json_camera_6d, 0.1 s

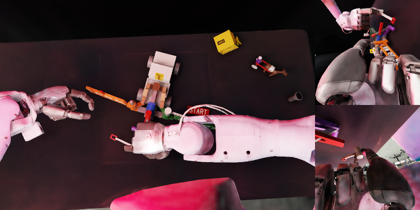R -51 139 836, -21 28 94, 89 46 6, 16, tips -49 -76 197, -45 -100 197, -28 -75 101, -8 -76 93, 11 -84 84. L -198 21 796, 87 44 24, 5 -54 84, 27, tips -48 77 195, -47 114 194, -28 79 97, -7 80 91, 12 87 82. Camera 946, 0 -20 -98
{"right": {"position": [-0.051, 0.139, 0.836], "rotation": [0.412, -0.842, 0.349, 0.887, 0.459, 0.060], "gripper": 0.016, "thumb": [-0.049, -0.076, 0.197], "index": [-0.045, -0.100, 0.197], "middle": [-0.028, -0.075, 0.101], "ring": [-0.008, -0.076, 0.093], "little": [0.011, -0.084, 0.084]}, "left": {"position": [-0.198, 0.021, 0.796], "rotation": [-0.497, 0.716, 0.490, 0.047, -0.541, 0.840], "gripper": 0.027, "thumb": [-0.048, 0.077, 0.195], "index": [-0.047, 0.114, 0.194], "middle": [-0.028, 0.079, 0.097], "ring": [-0.007, 0.080, 0.091], "little": [0.012, 0.087, 0.082]}}

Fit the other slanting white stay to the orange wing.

{"right": {"position": [-0.053, 0.126, 0.829], "rotation": [0.398, -0.848, 0.350, 0.893, 0.445, 0.063], "gripper": 0.000, "thumb": [-0.049, -0.076, 0.197], "index": [-0.045, -0.100, 0.197], "middle": [-0.028, -0.075, 0.101], "ring": [-0.008, -0.076, 0.093], "little": [0.011, -0.084, 0.084]}, "left": {"position": [-0.198, 0.018, 0.798], "rotation": [-0.528, 0.680, 0.508, 0.049, -0.573, 0.818], "gripper": 0.026, "thumb": [-0.048, 0.077, 0.195], "index": [-0.047, 0.114, 0.194], "middle": [-0.028, 0.079, 0.096], "ring": [-0.007, 0.080, 0.091], "little": [0.012, 0.087, 0.082]}}
